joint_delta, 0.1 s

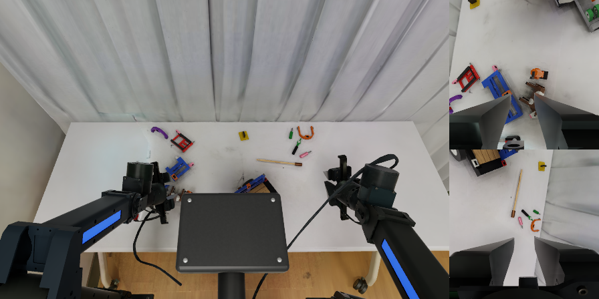R joints -14 74 34 -8 -19 73, 332 -264 201, 70 16 -70, 68 13 72, 28. L joints -6 91 35 -3 17 -106, 325 168 116, 47 -33 -82, -88 -19 -43, 29. Camera 21 13 852, 52 1 -85, 2 -100 0

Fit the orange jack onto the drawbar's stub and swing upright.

R496480481549512511501 L476542518495497273501
